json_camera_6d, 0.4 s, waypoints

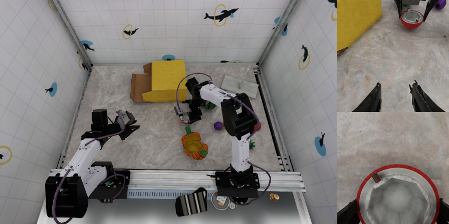R 107 25 1030, -27 56 79, -31 -82 48, 78. L -160 62 911, 76 -15 63, 52 73 -45, 32. Camera 946, -3 -50 -87
{"right": {"position": [0.107, 0.025, 1.030], "rotation": [-0.911, 0.120, -0.395, -0.314, -0.822, 0.475], "gripper": 0.078}, "left": {"position": [-0.160, 0.062, 0.911], "rotation": [0.391, -0.671, -0.630, 0.521, 0.726, -0.449], "gripper": 0.032}}

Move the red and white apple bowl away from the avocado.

{"right": {"position": [0.105, 0.035, 1.033], "rotation": [-0.899, 0.113, -0.423, -0.332, -0.804, 0.493], "gripper": 0.072}, "left": {"position": [-0.160, 0.062, 0.911], "rotation": [0.391, -0.671, -0.631, 0.520, 0.726, -0.450], "gripper": 0.032}}
